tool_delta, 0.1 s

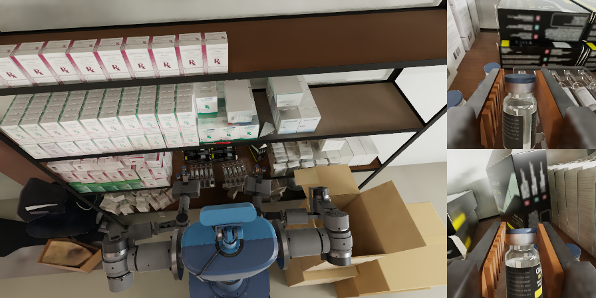R 177 1180 651, 10 5 99, 97 20 -11, 20. L -213 1176 620, -3 32 95, 100 -4 5, 19. Camera 1278, -1 83 56, 100 1 0

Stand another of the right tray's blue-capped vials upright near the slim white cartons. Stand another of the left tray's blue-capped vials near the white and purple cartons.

R499506497500511502495 L497491498499510501496
